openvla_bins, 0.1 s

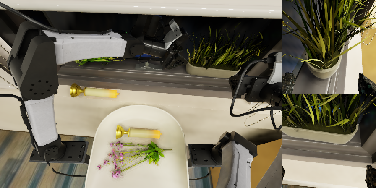R 336 -44 417, 1 -42 91, 100 1 -1, 94. L 163 -151 518, 93 13 35, 9 83 -55, 74. Camera 573, -1 -54 -84

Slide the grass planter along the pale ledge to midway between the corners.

128 128 128 128 128 128 255 132 122 128 129 130 128 198
